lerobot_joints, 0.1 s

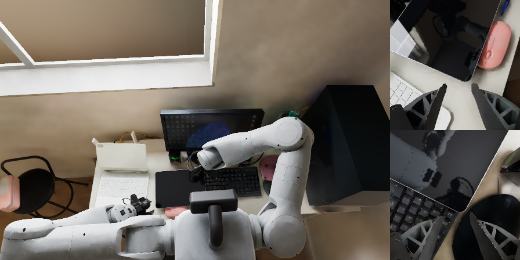R joints 25 -73 -43 -117 56 40 23, 320 -10 90, 12 8 -99, 88 46 15, 43. L joints 84 26 -15 -139 -33 -2 3, 167 253 57, 33 -39 -86, -89 -43 -15, 42. Camera -48 47 1176, 48 -2 -88, -5 -100 -1
{"right_j1.pos": 24.9, "right_j2.pos": -73.3, "right_j3.pos": -43.5, "right_j4.pos": -116.6, "right_j5.pos": 55.9, "right_j6.pos": 39.9, "right_j7.pos": 22.6, "right_grip.pos": 52, "left_j1.pos": 83.5, "left_j2.pos": 26.0, "left_j3.pos": -14.9, "left_j4.pos": -139.1, "left_j5.pos": -33.4, "left_j6.pos": -1.6, "left_j7.pos": 3.4, "left_grip.pos": 51}

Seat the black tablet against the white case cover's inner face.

{"right_j1.pos": 23.1, "right_j2.pos": -73.9, "right_j3.pos": -44.5, "right_j4.pos": -115.4, "right_j5.pos": 54.5, "right_j6.pos": 38.5, "right_j7.pos": 22.1, "right_grip.pos": 53, "left_j1.pos": 84.2, "left_j2.pos": 23.3, "left_j3.pos": -14.2, "left_j4.pos": -139.5, "left_j5.pos": -32.6, "left_j6.pos": 0.7, "left_j7.pos": 5.7, "left_grip.pos": 50}
